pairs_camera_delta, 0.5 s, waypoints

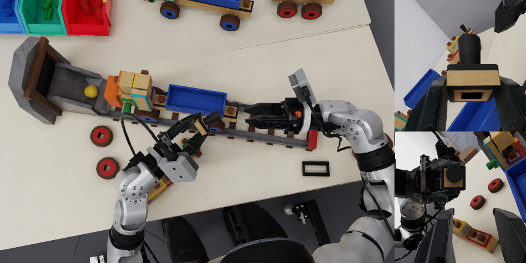R 102 -30 650, -100 -1 5, 4 -59 80, 31. L 6 -14 644, 73 -66 18, 52 71 48, 31. Camera 822, 0 -23 -97

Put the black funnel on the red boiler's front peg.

R: position x=-10 y=+4 z=-4 rotation rx=-1.0 ry=-2.3 rz=-1.5 grip=-1 | L: position x=+6 y=+2 z=+8 rotation rx=+1.6 ry=+0.5 rz=+0.9 grip=-31
